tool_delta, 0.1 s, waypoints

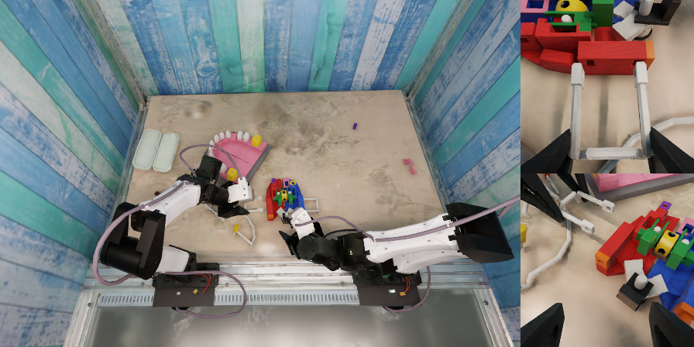R 72 834 296, -53 55 65, 77 0 63, 59. L -67 867 383, 67 74 5, 8 0 -100, 50. Camera 924, -2 86 50, 100 2 0

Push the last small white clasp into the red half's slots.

R499500500500500500501 L497504514497503501493
